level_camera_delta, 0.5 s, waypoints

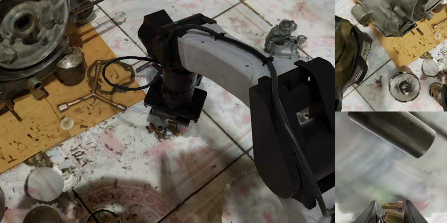R 59 701 401, -1 100 -1, 95 0 -32, 28. L -332 415 271, 2 90 44, 100 -3 2, 98. Camera 714, 6 85 52, 100 -7 0

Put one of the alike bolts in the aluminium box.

R503505500499500499487 L500500500
